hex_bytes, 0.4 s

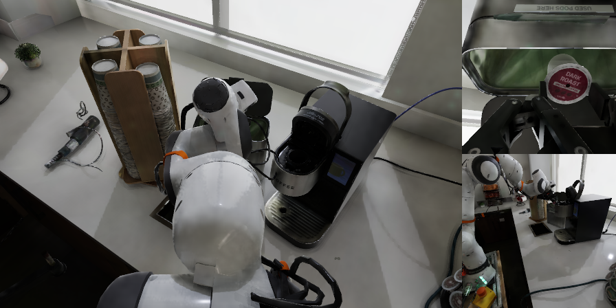R -4 610 668, 10 78 62, -98 -2 19, 49. Camera 866, 0 75 66, 100 0 0

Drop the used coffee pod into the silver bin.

80F8028087FC8017F89AF
